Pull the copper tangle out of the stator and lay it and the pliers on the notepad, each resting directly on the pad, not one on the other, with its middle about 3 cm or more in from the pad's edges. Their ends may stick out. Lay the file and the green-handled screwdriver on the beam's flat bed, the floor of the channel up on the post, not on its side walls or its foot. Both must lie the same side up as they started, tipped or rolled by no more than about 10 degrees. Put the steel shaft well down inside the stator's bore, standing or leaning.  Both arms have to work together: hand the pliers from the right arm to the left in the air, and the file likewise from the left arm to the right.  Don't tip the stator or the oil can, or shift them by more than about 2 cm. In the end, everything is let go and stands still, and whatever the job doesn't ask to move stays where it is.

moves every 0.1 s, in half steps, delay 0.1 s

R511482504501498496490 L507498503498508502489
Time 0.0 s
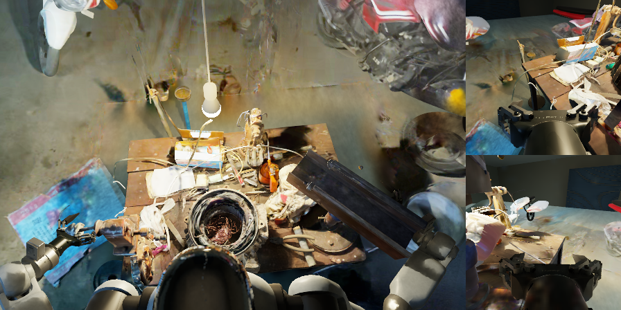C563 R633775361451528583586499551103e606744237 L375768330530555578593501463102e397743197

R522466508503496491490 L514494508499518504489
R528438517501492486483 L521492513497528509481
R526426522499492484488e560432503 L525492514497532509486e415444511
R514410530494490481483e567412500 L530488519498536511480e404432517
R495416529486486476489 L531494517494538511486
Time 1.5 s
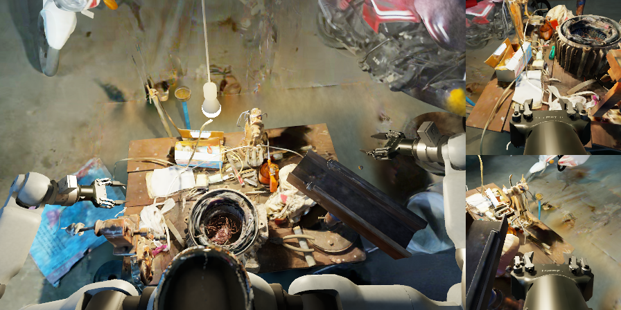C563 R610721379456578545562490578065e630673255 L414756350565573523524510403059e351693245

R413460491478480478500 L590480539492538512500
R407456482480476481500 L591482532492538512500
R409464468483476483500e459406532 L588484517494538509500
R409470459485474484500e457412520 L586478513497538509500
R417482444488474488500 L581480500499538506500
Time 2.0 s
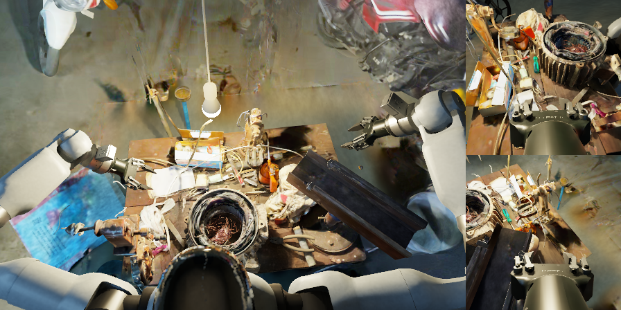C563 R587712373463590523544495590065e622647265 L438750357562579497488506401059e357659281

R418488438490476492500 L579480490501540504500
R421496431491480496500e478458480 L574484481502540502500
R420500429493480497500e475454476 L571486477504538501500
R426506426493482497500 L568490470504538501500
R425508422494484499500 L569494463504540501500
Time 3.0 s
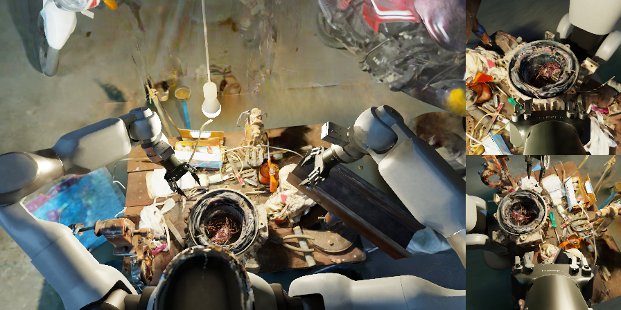C563 R548714339463593501519506598065e614631256 L474746340544583465427511433059e383647310

R447554422498492498500e480474469 L561510453506540501500
R472572426499494496500 L559510455506540501500
R485584429501494496500 L557512455507540503500
R499592437502496498500e503506473 L553512458508540501500
R508594442504496497500e497498474 L551512458508540501500
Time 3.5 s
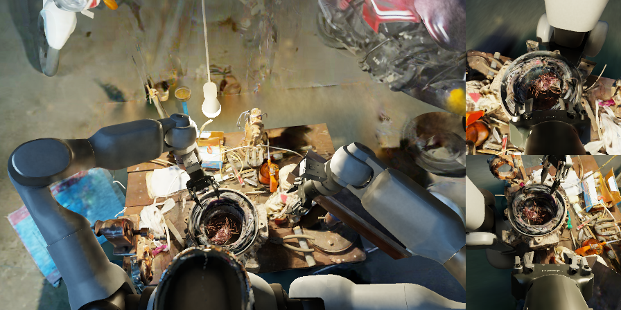C563 R541732323465594502514503599065e614631250 L488749328529586458408513464059e398645319

R524594451505496495500 L542514462506538501500
R526594455506496497500 L542514464506540501500
R532594462506498499500 L533514470508540499500
R534594463506498499500e507510493 L530510474508540499500
R537590467508498497500e504506499 L519510480506538499500e531526523
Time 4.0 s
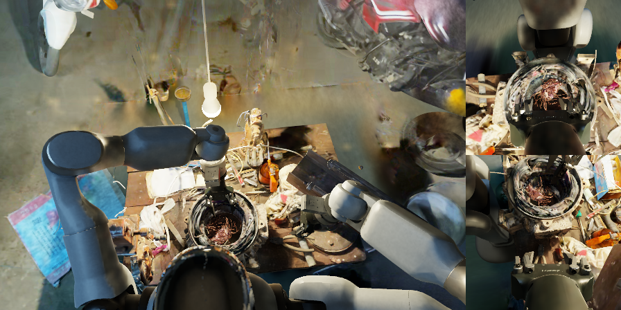C563 R550755315469595509511495599065e616634246 L497752319513589457401514499059e411646325

R541588468508498497500 L513510483506538501500e524534522
R535578471504498499500 L506508491506534499500
R534572476504500499500 L501504496506532499500
R529560483504500499500 L492504501504526499500
R525550483502500500500 L491504504504520499500e497522509
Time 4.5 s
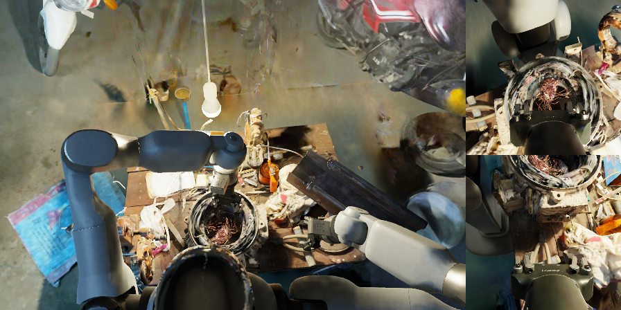C563 R560774310472595515509487599065e618637248 L496754317501591460405514529059e416650328

R523542490504500497500 L489502506504516499500e491522508
R523538490 L491500504502512500500
R511522492 L494500501500506500500
R505510495
R500502498
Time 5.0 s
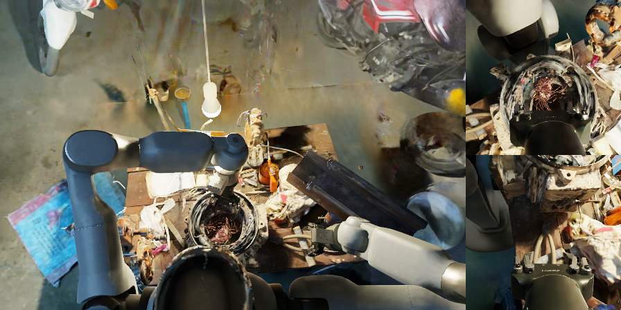C563 R564781309473595516508486599065e619639250 L494755318497592461408513537059e416652329

hold
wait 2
R496508501 L499510494
R494516501 L498520490
R491530504502502500500 L496538480
R487538504 L493550475
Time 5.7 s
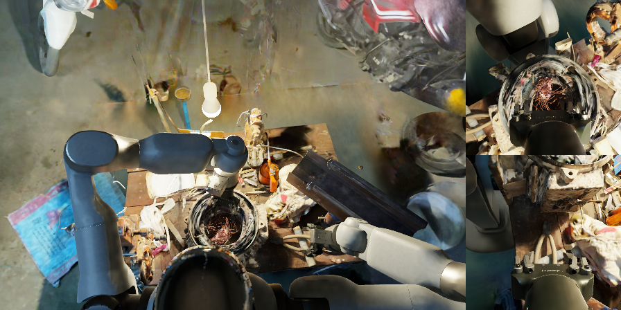C563 R563784309473595517509485598065e622644251 L494758317498592462408513537059e416655330

R482544503500504502500 L492558467
R483548507 L494560467500500502500
R485546507 L494558469
R485542507 L495554470e494554511
R489536506 L495546474e492554510
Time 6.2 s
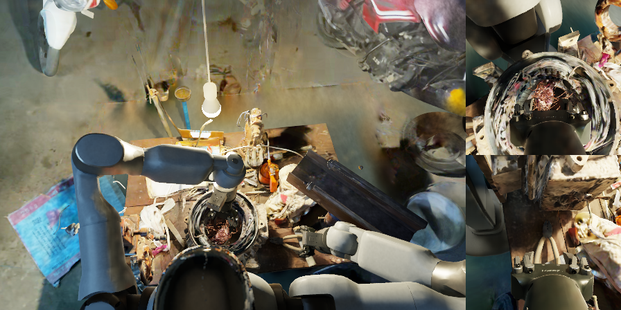C563 R559795310473595518510484598065e628659254 L492773310497593463408512537059e415663332

R491530506 L498538478
R493522505 L501526486
R495516505 L500520490
R498508502 L499510492
L499504494
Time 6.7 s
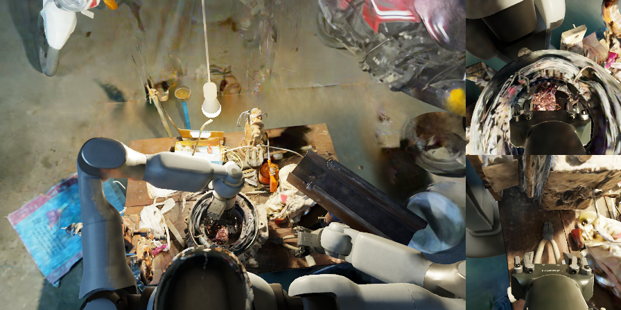C563 R557800311473595518511485598065e630668254 L492779307497592462408512537059e415670334

R500500502500502500460 L500502498500498500460
R500500502500502500460 L500502498500498500460
R500500502500500500460 L496504501500500502460
R502502502500500498460 L496504501500500502460
R502502502500500498460 L496504501500500502460
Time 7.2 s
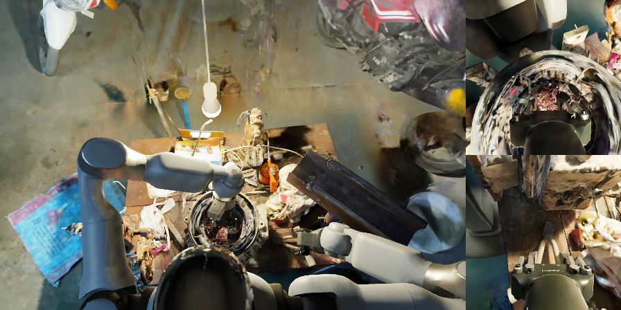C563 R557800311473595517511485598049e630669254 L493779307497592462408513537045e415671334

R502500500500500500460 L496504501500500502460
L496504501e496510501
L496504501e496510501
L496504499
L496504499
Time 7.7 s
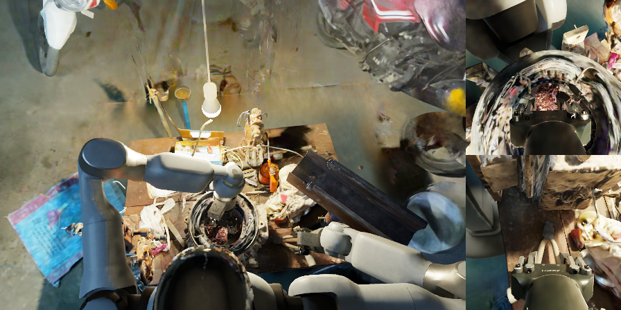C563 R557800311473595518511485598049e630668254 L493779307497592462408512537045e415671334

L496504501
R502490500 L497488507
R504478499 L496474513
R504458499504502501490 L498450533
R502446500507502503490 L501438551
R511436494509506504490 L505414552504496497490
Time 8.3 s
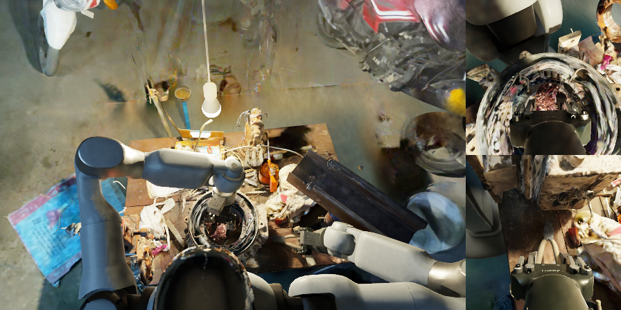C563 R559794311473594519513484598049e626657253 L492771312496592461408511537045e413665332

R517428493512510508490 L502398546504494497490
R517420491506508509490 L482408538514486499490
R509416494500506512490 L463426531523476502490e451414452
R499412506498502513490 L434444516523474502490e428418438
R496414511496502511490 L419458511523474502490
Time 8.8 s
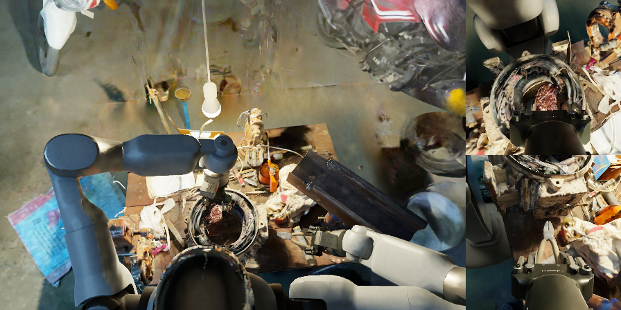C563 R562774309465591523522484596049e614633247 L485751321501596473403508524045e402651323

R485414519496500511490 L404476521520474500490
R478416524496500511490 L404486532516476497490
R463424531496502511490 L417510556514476498490e434492447
R453430535496502509490 L434530573514476499490e464498468
R443440535496500509490 L448544585513478502490
